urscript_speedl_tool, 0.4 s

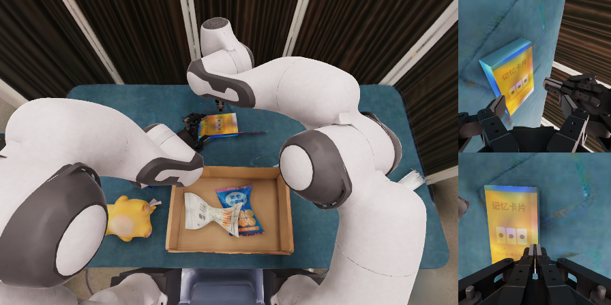R -32 800 488, 1 99 -16, -9 16 98, 1. L -85 785 397, 51 49 70, -5 -80 60, 73. Camera 874, 0 93 36, 100 0 0

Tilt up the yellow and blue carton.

speedl(in_tool([0.002, 0.008, 0.061, 0.00, 0.00, 0.00]), a=5) # right
rq_move(254) # right
speedl(in_tool([0.002, 0.003, -0.002, 0.00, 0.00, 0.00]), a=5) # left
rq_move(34) # left
